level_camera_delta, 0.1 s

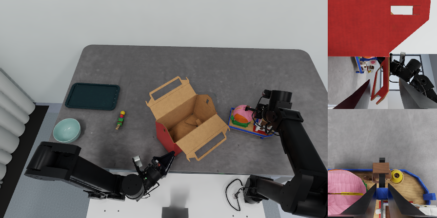R 423 739 442, 22 79 58, 94 -3 -33, 12. L 24 712 240, 71 2 70, 0 -100 3, 33. Camera 872, -1 85 53, 100 1 0

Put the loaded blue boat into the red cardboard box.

R499500506504499501488 L501496500500500499499
